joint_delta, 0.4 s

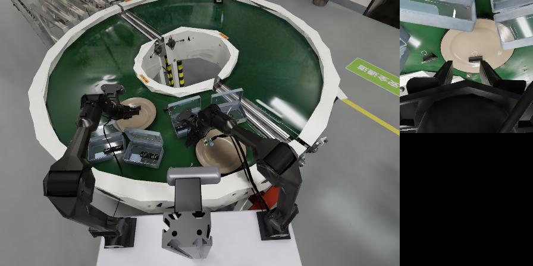R joints 41 108 -90 4 60 -10, 332 -11 112, 20 24 -95, -75 66 1, 38. L joints -3 94 -86 -2 58 2, 421 278 183, 47 -4 -88, 7 100 -1, 38. Camera -128 -18 877, 54 -2 -84, -6 -100 -2

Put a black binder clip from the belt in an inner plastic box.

R576514477489523503501 L507599413512482466501
